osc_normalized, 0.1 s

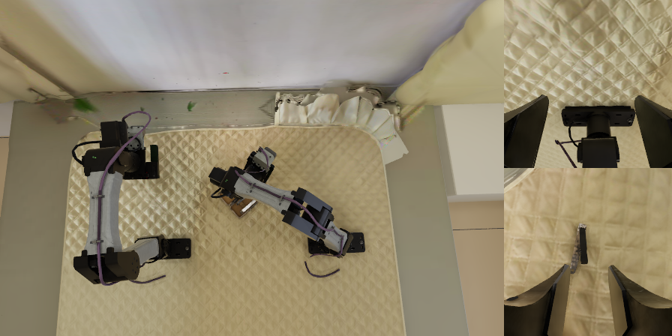R 280 -62 73, 63 -55 -54, -63 -78 5, 38. L 242 329 185, 18 0 -98, -1 -100 0, 86. Camera 70 -11 1111, 19 -1 -98, -3 -100 0

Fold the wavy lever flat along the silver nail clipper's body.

[-0.002, -0.002, -0.020, 0.006, -0.001, 0.000, 0.10, 0.000, 0.000, 0.000, 0.000, 0.000, 0.000, -1.00]
